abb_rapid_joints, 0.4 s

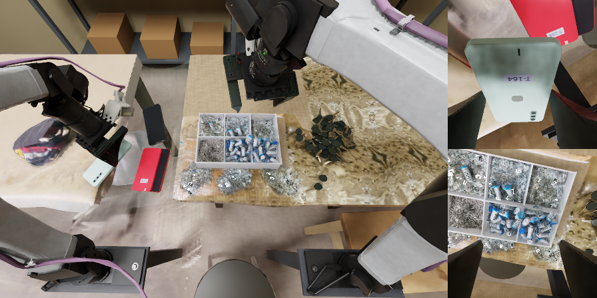R joints 36 110 109 -68 10 23, 347 -71 199, 40 7 -91, 19 -98 1, 86. L joints 10 107 72 -62 12 44, 275 338 49, -8 -22 -97, -54 -81 23, 71. Camera 50 -3 571, 43 1 -90, 1 -100 -1
T_ROB_R: MoveAbsJ [35.7,109.7,109.3,-67.6,10.1,22.5], vmax, fine, tool0;
T_ROB_R: g_MoveTo 86.1;
T_ROB_L: MoveAbsJ [10.3,107.3,71.8,-61.6,11.9,44.3], vmax, fine, tool0;
T_ROB_L: g_MoveTo 71.3;

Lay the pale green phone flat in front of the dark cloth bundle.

T_ROB_R: g_MoveTo 86.6;
T_ROB_L: MoveAbsJ [21.4,100.9,67.9,-62.0,5.4,70.7], vmax, fine, tool0;
T_ROB_L: g_MoveTo 30.1;
